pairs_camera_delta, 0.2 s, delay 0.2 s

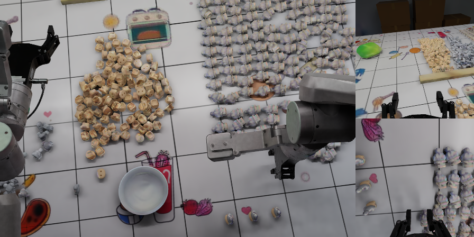R 188 82 848, -4 31 95, -6 -95 30, 29. L -274 -157 816, -2 -82 58, 100 1 4, 70. Camera 874, 0 -31 -95

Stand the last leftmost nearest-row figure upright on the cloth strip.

R: position x=-3 y=-3 z=+8 rotation rx=+0.1 ry=+8.0 rz=-1.7 grip=-1
